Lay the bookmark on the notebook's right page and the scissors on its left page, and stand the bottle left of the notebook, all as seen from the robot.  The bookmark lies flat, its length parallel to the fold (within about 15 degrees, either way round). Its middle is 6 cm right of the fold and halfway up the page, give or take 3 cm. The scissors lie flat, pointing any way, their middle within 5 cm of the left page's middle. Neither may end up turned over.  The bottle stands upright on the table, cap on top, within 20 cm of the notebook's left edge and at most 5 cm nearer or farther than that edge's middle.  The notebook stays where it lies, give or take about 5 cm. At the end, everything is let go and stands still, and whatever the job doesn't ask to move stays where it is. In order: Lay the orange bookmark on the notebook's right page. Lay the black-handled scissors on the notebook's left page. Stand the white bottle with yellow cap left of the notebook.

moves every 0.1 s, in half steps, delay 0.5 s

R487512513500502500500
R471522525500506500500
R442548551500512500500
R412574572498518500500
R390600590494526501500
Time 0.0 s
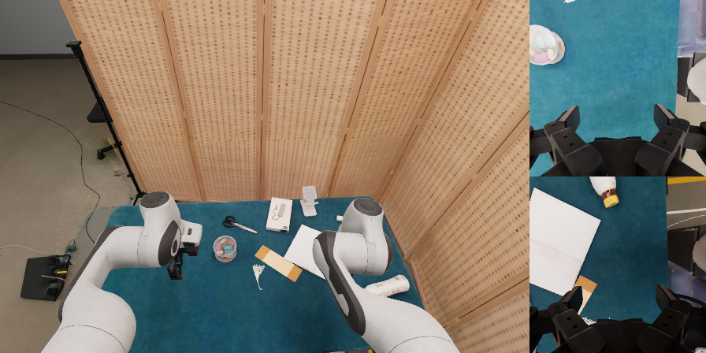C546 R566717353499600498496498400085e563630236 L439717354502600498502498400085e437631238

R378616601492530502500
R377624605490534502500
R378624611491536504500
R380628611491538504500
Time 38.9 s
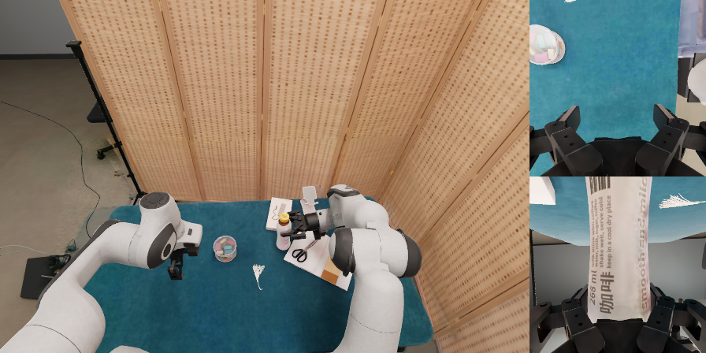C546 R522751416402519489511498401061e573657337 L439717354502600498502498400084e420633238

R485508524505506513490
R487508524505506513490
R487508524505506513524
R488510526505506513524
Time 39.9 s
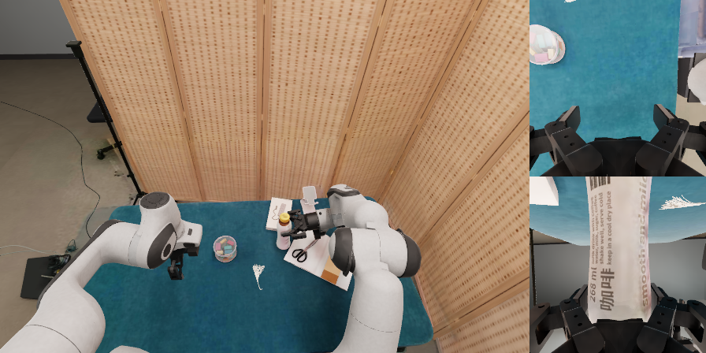C546 R522751417402519489511498401072e573657337 L439717354502600498502498400084e420633238

R586494531502504510500
R606484530502502508500
R610464529501502506500
R603450529
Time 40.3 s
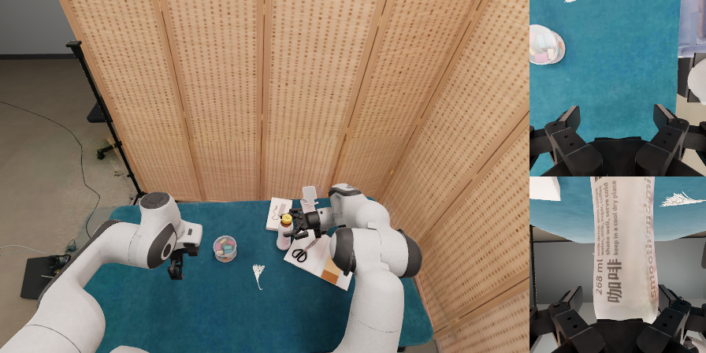C546 R524749417402517489511499401085e575657337 L439717354502600498502498400084e420633238

R576454525
R552462520
R523486517
R501506514
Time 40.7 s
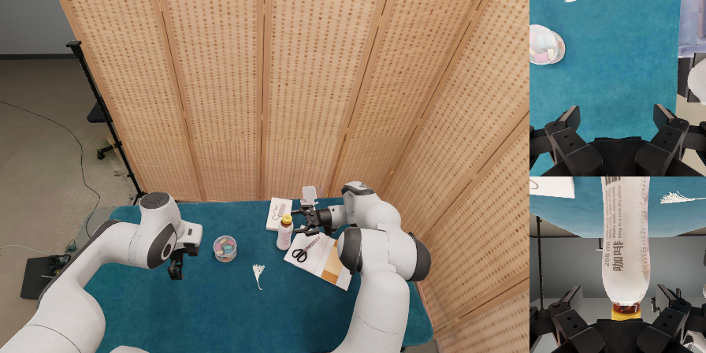C546 R539742420402515492509501400085e580657335 L439717354502600498502498400084e420633238

R493520512
R490526511
R490528511
R490528511
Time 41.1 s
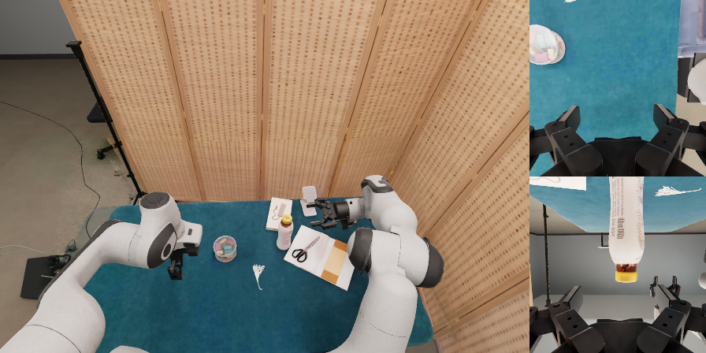C546 R551733421401515493508502400085e585656334 L439717354502600498502498400084e420633238

R490526511
R490526511
R491522513
R493516514
R495512514
R495510514
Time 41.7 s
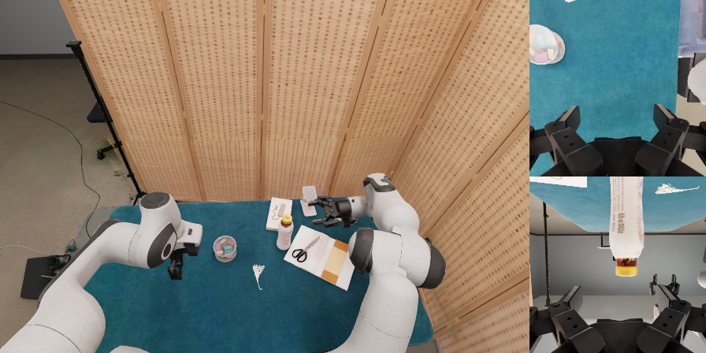C546 R552732422401515492508501400085e585656333 L439717354502600498502498400084e420633238

R495510514
R495510514
R495510514
R495510512
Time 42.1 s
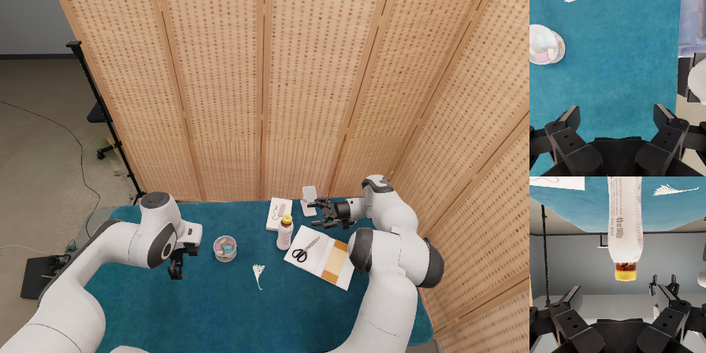C546 R551733421401514492508500400085e585657334 L439717354502600498502498400084e420633238

R496508509
R497504507
R499500506
R501498504
R501496504
hold
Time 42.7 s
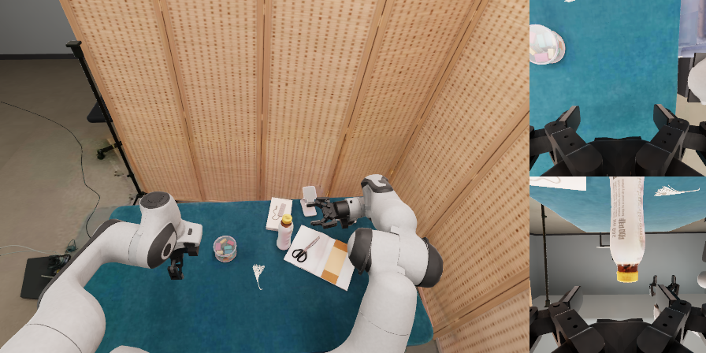C546 R550735422401514491509501400085e585658335 L439717354502600498502498400084e420633238

hold
hold
hold
hold
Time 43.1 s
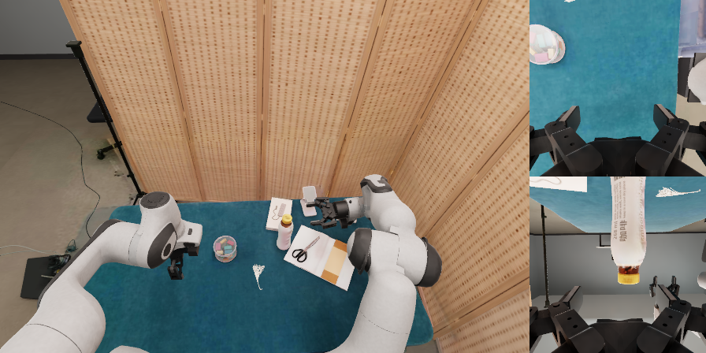C546 R550735423401514491509501400085e585659335 L439717354502600498502498400084e420633238

hold
hold
hold
hold
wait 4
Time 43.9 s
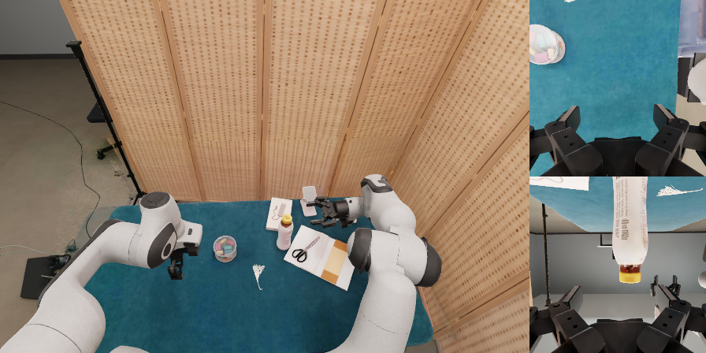C546 R550734423401514492509501400085e585659335 L439717354502600498502498400084e420633238

done
